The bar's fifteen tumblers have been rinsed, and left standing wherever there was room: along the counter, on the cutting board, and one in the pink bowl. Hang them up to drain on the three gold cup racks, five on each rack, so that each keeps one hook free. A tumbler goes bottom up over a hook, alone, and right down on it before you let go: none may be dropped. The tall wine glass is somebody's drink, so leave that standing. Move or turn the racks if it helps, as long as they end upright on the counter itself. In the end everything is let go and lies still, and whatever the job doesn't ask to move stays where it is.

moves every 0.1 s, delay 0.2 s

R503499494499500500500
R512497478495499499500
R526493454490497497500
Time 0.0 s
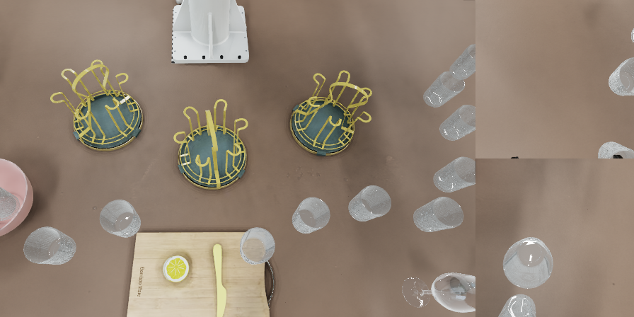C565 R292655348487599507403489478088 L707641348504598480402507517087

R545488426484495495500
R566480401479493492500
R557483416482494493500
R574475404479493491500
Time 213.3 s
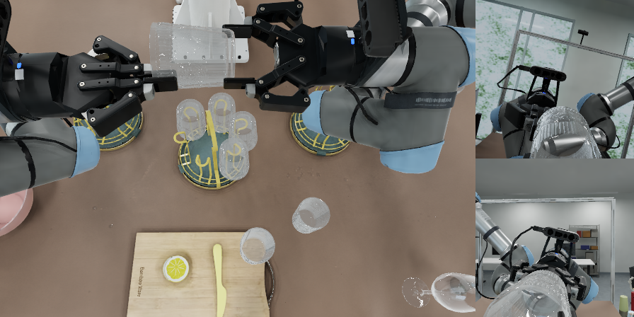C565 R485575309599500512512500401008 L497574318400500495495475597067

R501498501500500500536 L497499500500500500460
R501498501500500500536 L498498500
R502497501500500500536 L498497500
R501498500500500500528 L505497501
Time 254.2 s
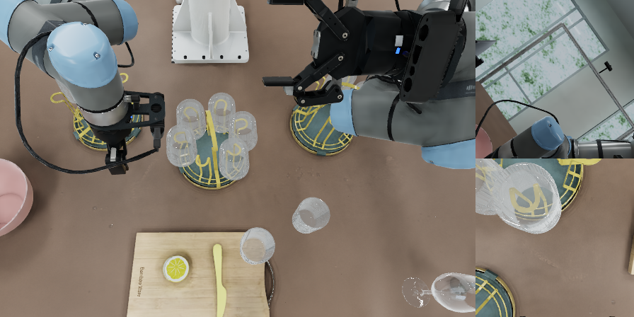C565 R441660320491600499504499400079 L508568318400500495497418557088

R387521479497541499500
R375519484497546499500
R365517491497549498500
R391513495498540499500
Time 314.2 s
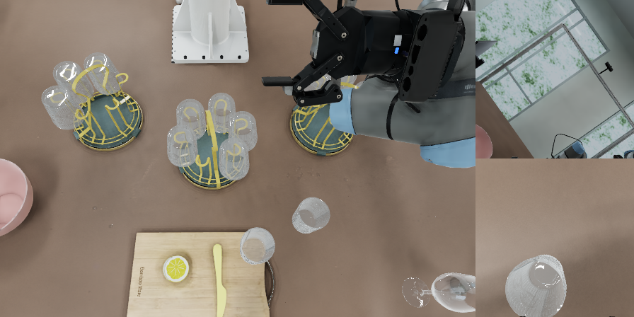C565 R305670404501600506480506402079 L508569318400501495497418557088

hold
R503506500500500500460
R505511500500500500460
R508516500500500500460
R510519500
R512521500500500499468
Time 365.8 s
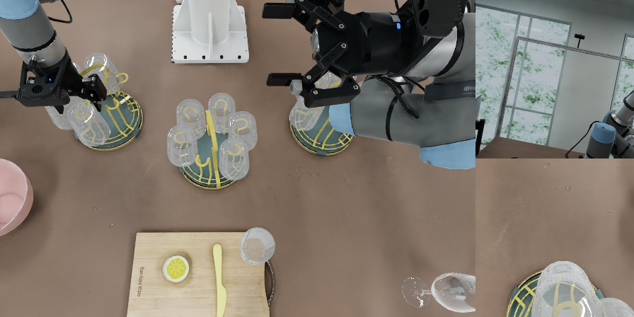C565 R416662351501600493401500490083 L508568318400500495495480598088

R500475499
R500475500
R500475500
R500475500
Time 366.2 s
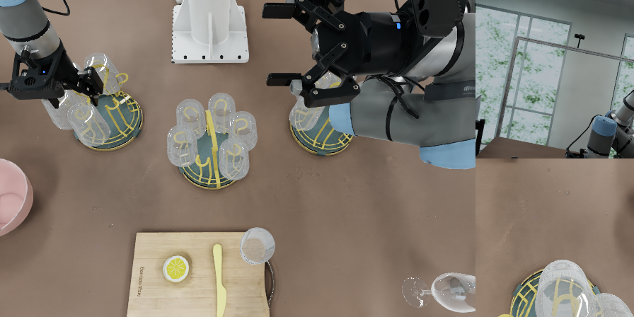C565 R416655351501600493401500490083 L508568318400500495495480598088

R499481499
R499487499
R499492499
R500496499
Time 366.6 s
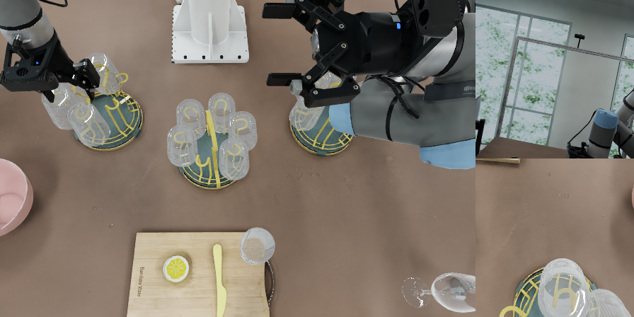C565 R416651351501600493401500490083 L508568318400500495495480598088

R500498499
hold
hold
hold
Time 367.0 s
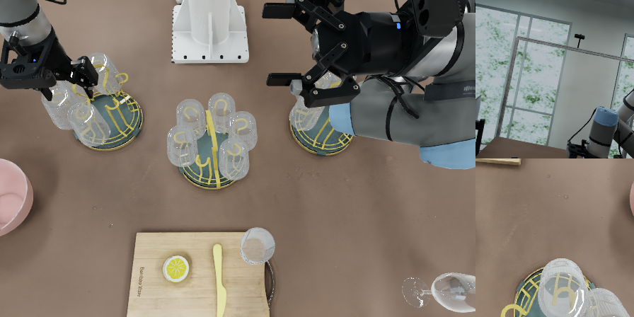C565 R416650350501600493401500490083 L508568318400500495495480598088

hold
R508500491499501500500
R526496470498503500500
R544491451496506501500
R548488446496506501500
R539489457496505501500
R526492471498504501500
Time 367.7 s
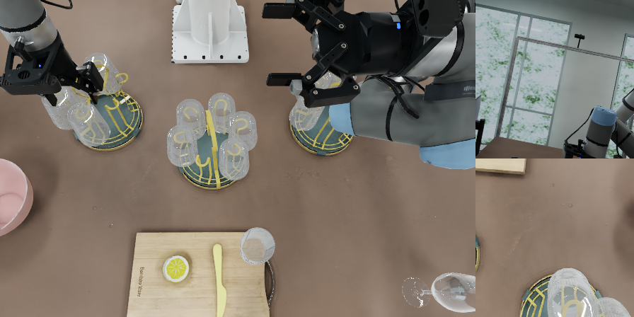C565 R424648341500600491400500493083 L508568318400500495495480598088

R514495484
R506498492
R503499496
hold
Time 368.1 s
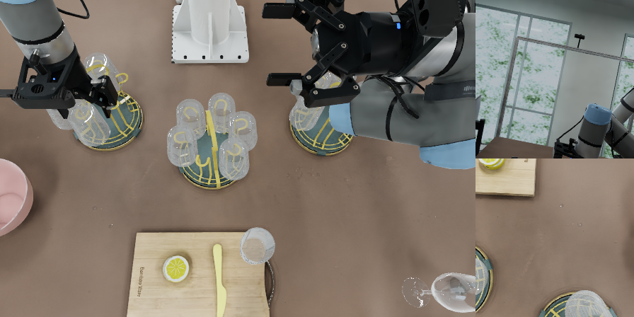C565 R429646336500599489400499495083 L508568318400500495495480598088

hold
hold
hold
hold
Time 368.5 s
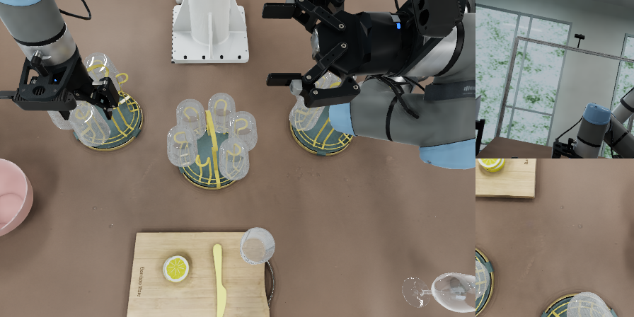C565 R430646336499599489400499496083 L508568318400500495495480598088

hold
R502502498
R509507490499501500500
R521514479498502500500
R537521465497503500500
R553528452495505500500
R569534441494507500500
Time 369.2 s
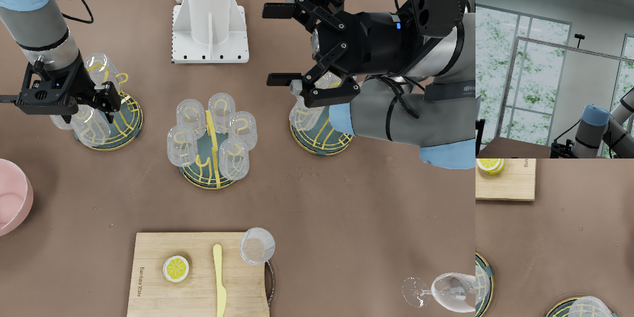C565 R434649331499599488400498498083 L508568318400500495495480598088

R583537433493508500500
R595539428493509500500
R605537427492510499500
R583528445494508499500
